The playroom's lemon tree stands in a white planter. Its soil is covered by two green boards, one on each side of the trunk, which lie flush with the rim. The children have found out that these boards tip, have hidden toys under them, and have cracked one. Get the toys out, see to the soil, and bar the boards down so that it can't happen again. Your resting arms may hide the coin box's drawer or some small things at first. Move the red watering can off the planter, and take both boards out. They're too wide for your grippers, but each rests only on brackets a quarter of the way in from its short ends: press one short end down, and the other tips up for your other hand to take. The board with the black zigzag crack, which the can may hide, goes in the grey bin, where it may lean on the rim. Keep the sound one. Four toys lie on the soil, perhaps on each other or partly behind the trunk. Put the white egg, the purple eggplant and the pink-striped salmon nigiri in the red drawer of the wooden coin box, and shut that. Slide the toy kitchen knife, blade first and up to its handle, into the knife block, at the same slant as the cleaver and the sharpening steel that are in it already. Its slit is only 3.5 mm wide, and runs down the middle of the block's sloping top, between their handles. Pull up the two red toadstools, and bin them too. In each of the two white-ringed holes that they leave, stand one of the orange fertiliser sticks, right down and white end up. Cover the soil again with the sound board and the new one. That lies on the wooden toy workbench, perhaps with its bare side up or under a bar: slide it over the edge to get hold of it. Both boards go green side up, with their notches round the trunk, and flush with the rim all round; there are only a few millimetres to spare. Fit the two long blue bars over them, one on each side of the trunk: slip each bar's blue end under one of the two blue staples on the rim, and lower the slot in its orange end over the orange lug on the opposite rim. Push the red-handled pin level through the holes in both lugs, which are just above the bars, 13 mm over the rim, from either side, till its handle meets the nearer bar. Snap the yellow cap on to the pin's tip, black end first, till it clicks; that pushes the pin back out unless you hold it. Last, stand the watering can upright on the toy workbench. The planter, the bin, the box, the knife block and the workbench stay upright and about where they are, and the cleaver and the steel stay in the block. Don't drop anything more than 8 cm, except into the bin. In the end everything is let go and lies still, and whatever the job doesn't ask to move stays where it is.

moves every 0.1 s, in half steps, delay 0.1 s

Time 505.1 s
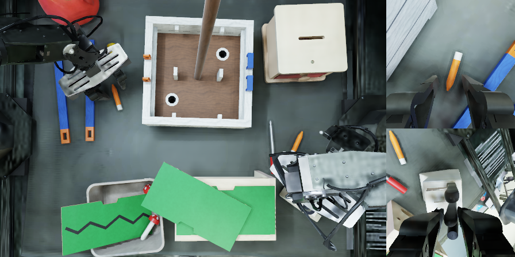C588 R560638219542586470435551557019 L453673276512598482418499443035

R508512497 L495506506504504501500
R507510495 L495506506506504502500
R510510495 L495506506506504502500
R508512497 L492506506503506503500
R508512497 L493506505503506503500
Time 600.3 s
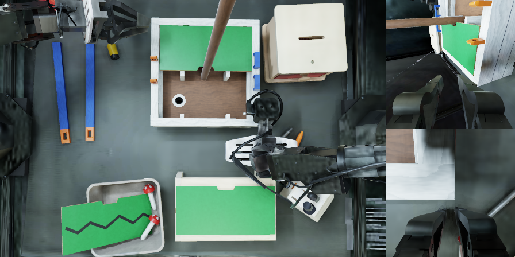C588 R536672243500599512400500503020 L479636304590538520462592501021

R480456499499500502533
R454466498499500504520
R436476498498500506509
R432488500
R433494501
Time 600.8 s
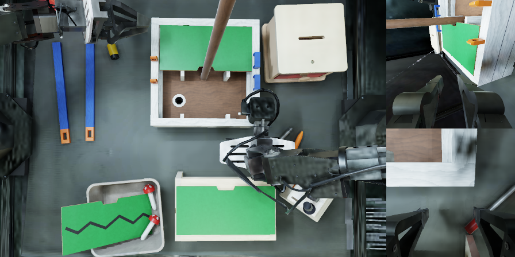C588 R531667243500599512400500502063 L479636304590538520462592501021

R439494503
R444494504497500503500
R454500505
R461504506
R471508507
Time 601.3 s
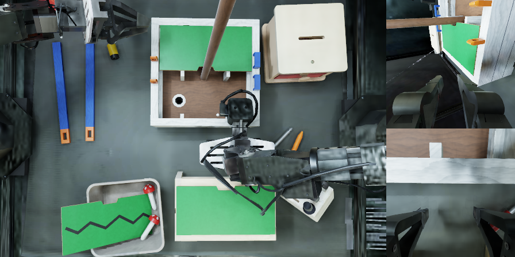C588 R521667242500599512400500502063 L479636304590538520462592501021

R478510505
R482508506
R484508507
R485506505
R486508507
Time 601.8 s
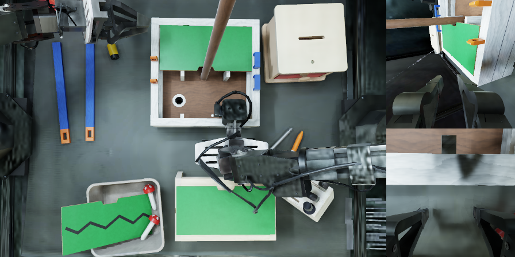C588 R520670242500599511400500501063 L479636304590538520462592501021

R488506508
R488506508
R491506508
R492508509
R493506508
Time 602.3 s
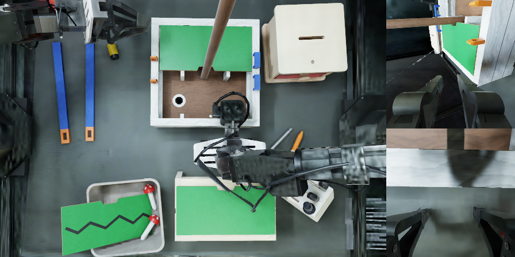C588 R519672242499599511400499501063 L479636304590538520462592501021

R495502509
R496500507
R496498507
R495498509
R496498507
R495498509
R495498509
R496498507
R496500507
R496498507
R495498509
R495498509
R496498507
R496498507
R496498507499502502460
R495498509499502502460
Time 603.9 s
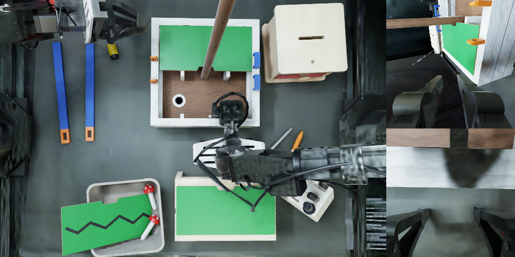C588 R518673242499599511400499501057 L479636304590538520462592501021

R495498509499502502460
R496498507500502500469
R496500507500502500482
R498500506
R495498506
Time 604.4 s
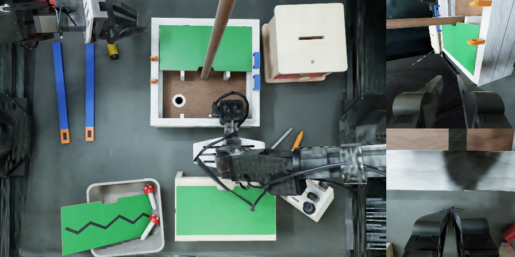C588 R519673242499599511400499501000 L479636304590538520462592501021

R495498506
R496500507
R495498506
R495498506
R496500507
R495498506
R495500506
R495498506
R495498506
R495498506
R495498506
R495498506
R495498506
R495498506
R495498503
R493498502
R496498502
R496498502
R496498502
R496498502
R493496502
R496498502
R496498502
R493496502
R496498502
R496482502499502502540
R496468502499502502540
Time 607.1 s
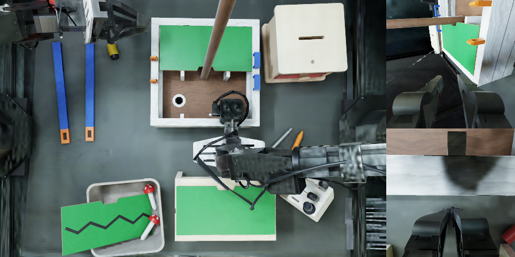C588 R519673242500599511400500502005 L479636304590538520462592501021

R486458501499500502540
R475448502499500504533
R455460501499500504520
R438472502499500504509
R433484501
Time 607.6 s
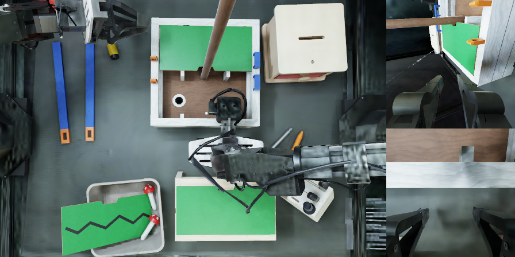C588 R515667243501599511400500502063 L479636304590538520462592501021

R438492502
R446492501
R450494500
R457498500
R465504501
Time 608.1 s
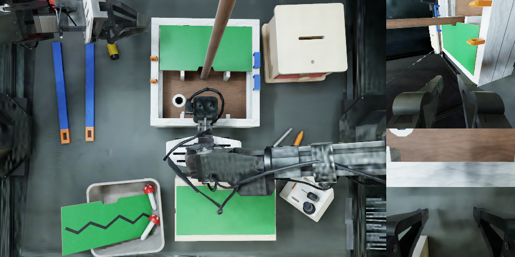C588 R505667243501599511400501502063 L479636304590538520462592501021

R473506501
R482508503
R486506501
R489506501
R489504501
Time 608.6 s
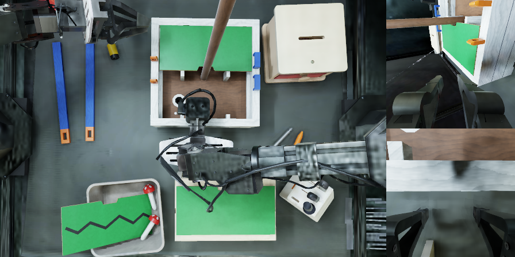C588 R502670243501599511400501502063 L479636304590538520462592501021

R490504502
R492504501
R493504502
R496504502
R496506502
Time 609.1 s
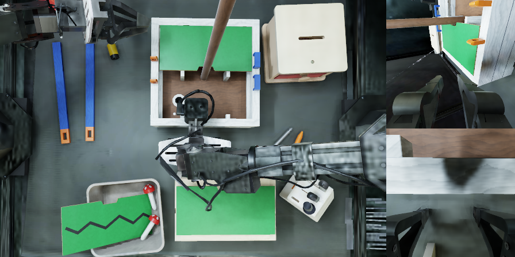C588 R501672242500599510400500502063 L479636304590538520462592501021

R499504502
hold
hold
hold
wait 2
R499498502502500501460
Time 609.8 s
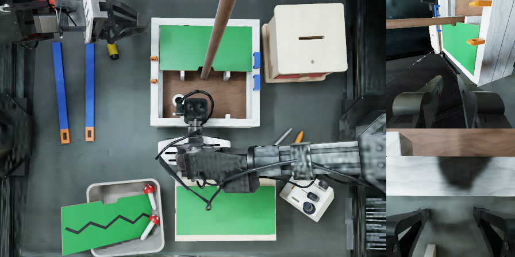C588 R501673242500599510400500502063 L479636304590538520462592501021

R499498502500500503460
R497498500499500502460
R501498498500500500469
R501498498500502500482
hold
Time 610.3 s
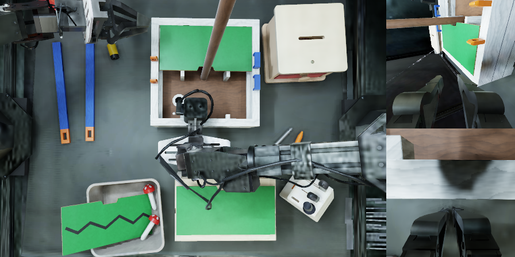C588 R500673243499599511400499502001 L479636304590538520462592501021

hold
hold
hold
hold
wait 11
R499480502500500500540 L496500489504510501540
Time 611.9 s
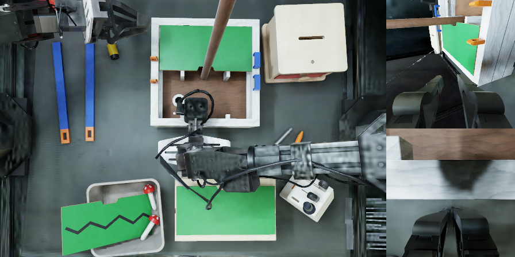C588 R500673243499599511400499503000 L479636304590538520462592501021

R500460500500500500540 L494500479511520502540
R510442501502494501540 L491496471518530500529
R516434503502490504533 L487496466523536498510
R536436507503484505520 L489496467521534500500
R556446508507480504509 L489496470518528500500
